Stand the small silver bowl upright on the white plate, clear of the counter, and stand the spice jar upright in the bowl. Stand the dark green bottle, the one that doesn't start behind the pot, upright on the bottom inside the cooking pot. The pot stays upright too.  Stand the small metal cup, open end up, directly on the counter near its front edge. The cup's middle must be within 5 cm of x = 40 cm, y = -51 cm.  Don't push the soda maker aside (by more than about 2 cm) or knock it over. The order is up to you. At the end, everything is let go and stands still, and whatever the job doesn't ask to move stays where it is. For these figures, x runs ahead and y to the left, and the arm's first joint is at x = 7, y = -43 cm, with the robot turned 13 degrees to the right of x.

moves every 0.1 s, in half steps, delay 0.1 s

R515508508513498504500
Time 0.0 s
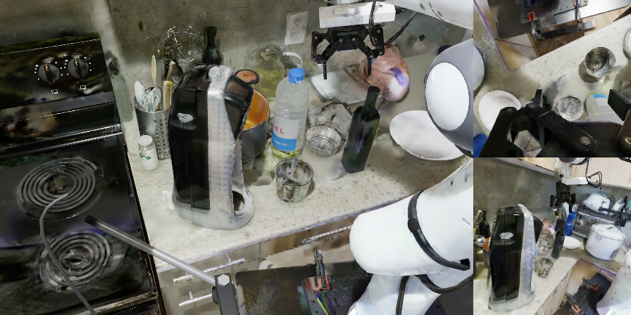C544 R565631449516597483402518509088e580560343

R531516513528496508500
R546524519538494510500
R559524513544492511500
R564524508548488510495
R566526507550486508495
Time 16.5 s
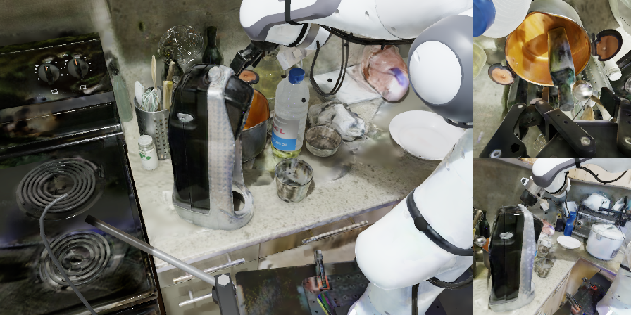C544 R509648479465590526435496424067e578560358

R551516441486512490500
R551516443486512490494
R555520440484512488494
R564528433482514487494
R548520449486510490500
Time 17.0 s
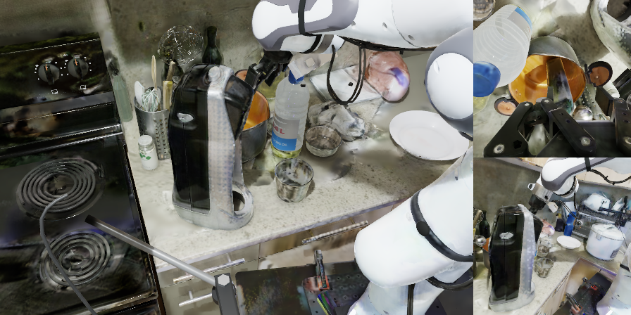C544 R520654468474595517429493430061e581559351

R551524451488510490493
R555530450486510490493
R562540447484512490500
R548528460488510492500
R549534465491510493494
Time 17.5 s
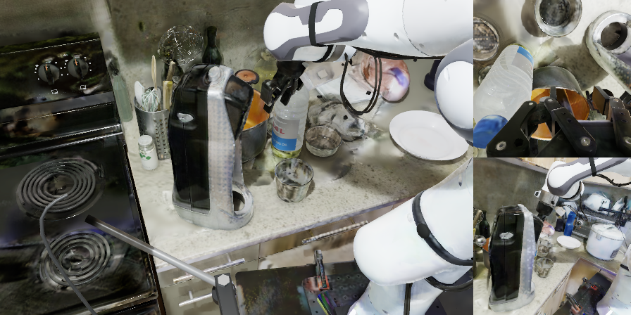C544 R530661460480598509424490436054e582560347

R554542469489510494494
R561554467489512494500
R549540476491508495500
R548546482491508495500
R549552488493508497500
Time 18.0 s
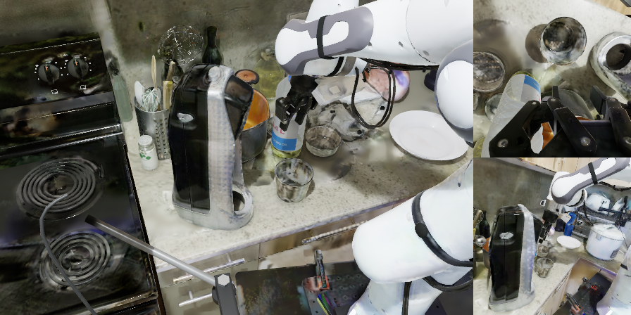C544 R539670454484599503420488441048e583560347

R553564489491510497500
R542552497495508497500
R541560505498508498500
R536562508498506498500
R536564510498506498500
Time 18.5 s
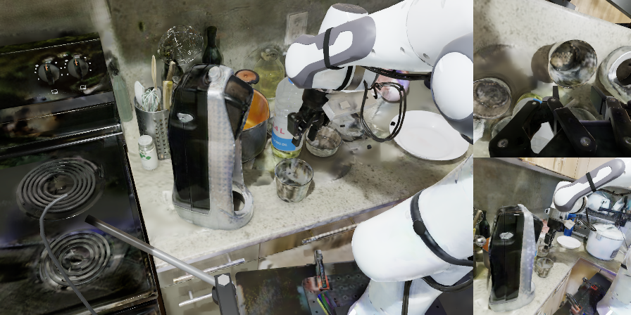C544 R547680450486599497416487447048e582560349

R534560511
R525544514500502500500
R519536515
R515530516
R511528516502500502500
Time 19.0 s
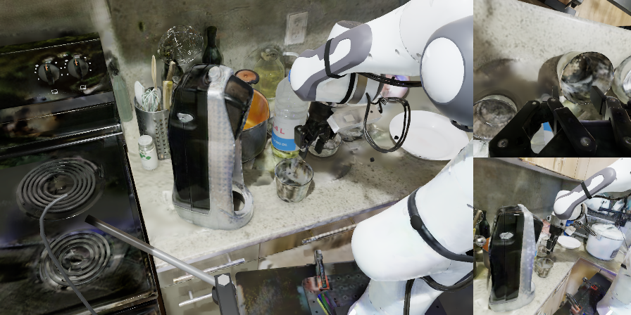C544 R551689449487599495415486450048e581559355

R511528514
R509526515
R509524515
R507522515
R507522515504500501500
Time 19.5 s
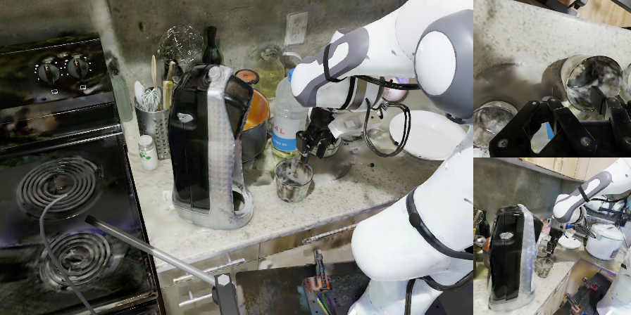C544 R553693449487599494414486451048e581560358

R505516515
R502510514
R502506514
R500504514
R500502514
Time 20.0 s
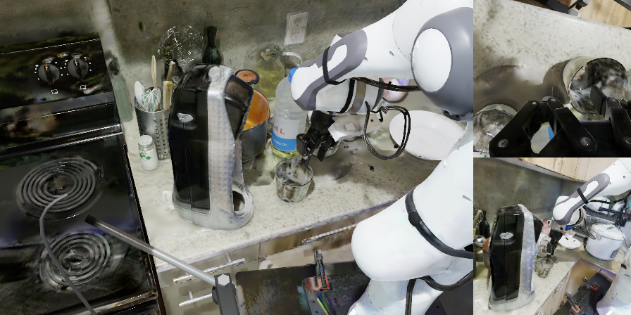C544 R553694449488599494414486451048e581560359

R500502514
R500502512
R499504508
R497502505
R496502503
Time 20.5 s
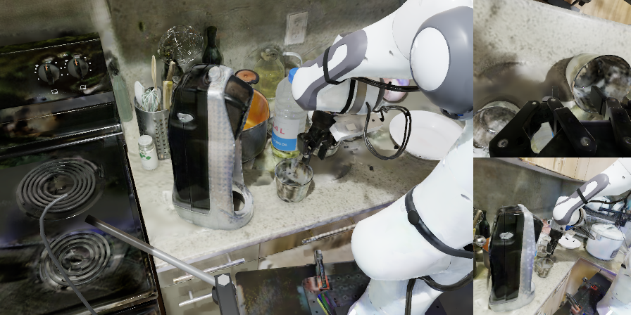C544 R554695451487599496414487451048e580560360

R496500501
hold
hold
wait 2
R498516500498504500500
R496534499496508499500
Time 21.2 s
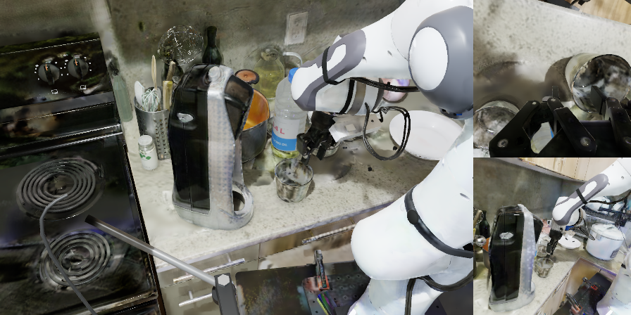C544 R554695451487599496414486451048e580560361

R496548499496506499500
R493556497495506497500
R493552497496504499500
R493546497
R493534497
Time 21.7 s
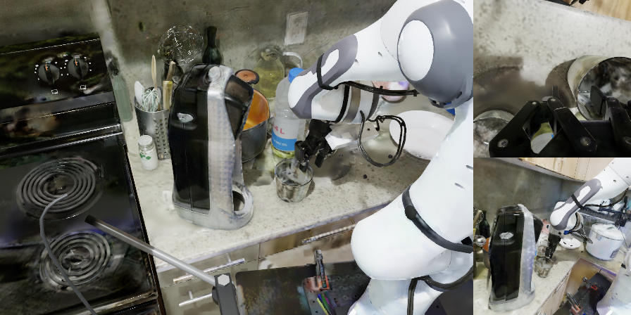C544 R553703450487599494413486453048e578561367

R494524499
R494514499500500498460
R494506499500500500460
R494502501500500500460
R496500501500500500466
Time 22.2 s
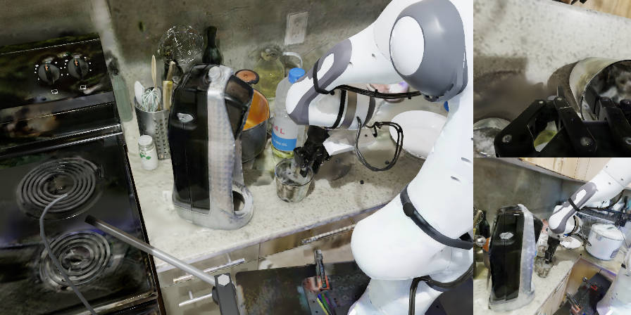C544 R553706450487599494413486454025e578562370

R496500501500500500475
R496500501500500500485
R496500499500500500493
R496500499500500500493
R496500499500500500493
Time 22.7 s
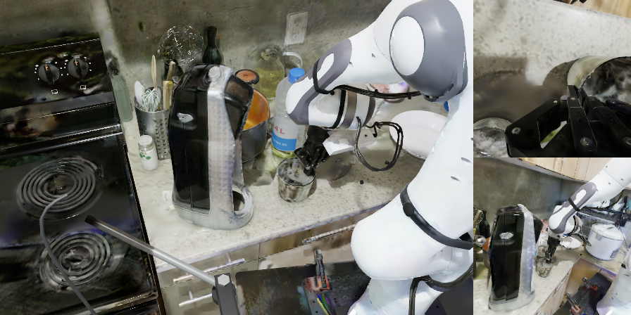C544 R553706450487599494413486453007e578562370

hold
hold
hold
hold
R502490502
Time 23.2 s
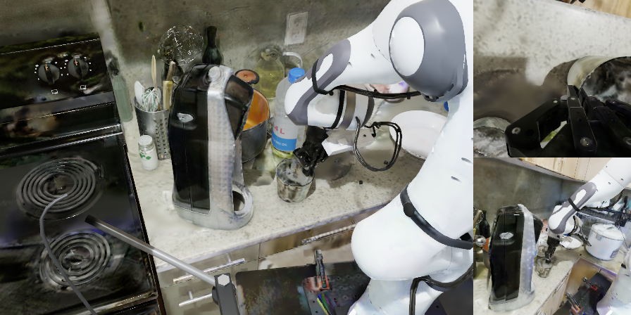C544 R552706450487599494413486453007e577561370

R502480502
R506458501
R508438499
R511416494
R517400491
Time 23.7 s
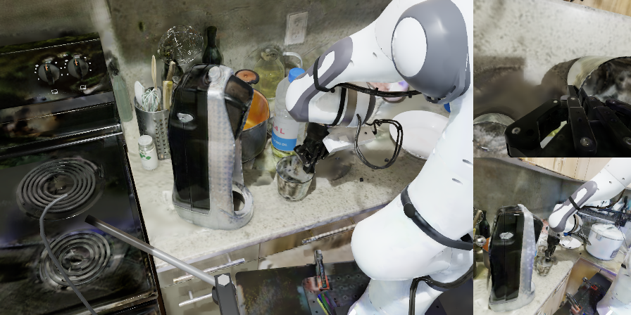C544 R552702451486599495413485454007e578561367

R516418489
R518442489
R516468487
R518484487497500494493
R518490487497500494493
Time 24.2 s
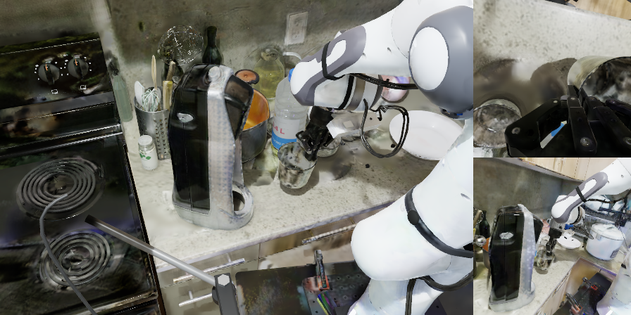C544 R552693452485599496413485453007e580560360

R518490487497500494493
R514490489
R509490492
R505492495
R501496496
